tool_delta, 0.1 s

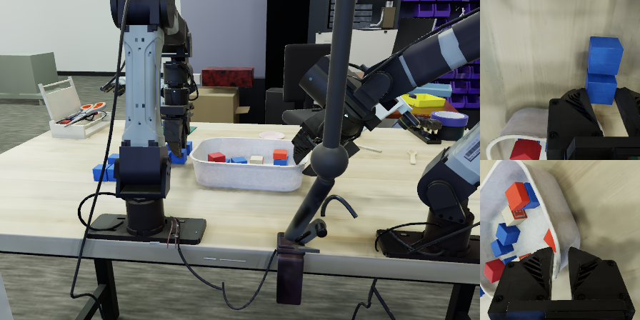R 132 291 731, -25 72 65, 61 64 -47, 17. L -155 310 887, -1 99 -10, 9 10 99, 30. Camera 349, 0 36 93, 100 0 0

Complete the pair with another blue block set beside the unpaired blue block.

R500500500500500500499 L502500501501500501487
